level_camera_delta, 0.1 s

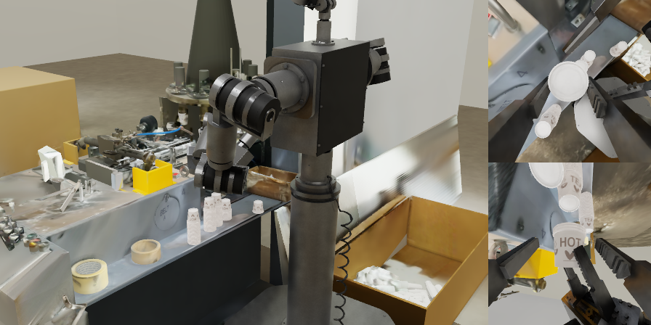R -110 730 1832, -64 64 -41, 54 0 -84, 65. L -131 721 1812, -3 87 49, 100 0 6, 37. Camera 939, 0 34 94, 100 0 0

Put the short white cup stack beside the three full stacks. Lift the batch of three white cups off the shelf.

R496505497499500500501 L500500500500500500498
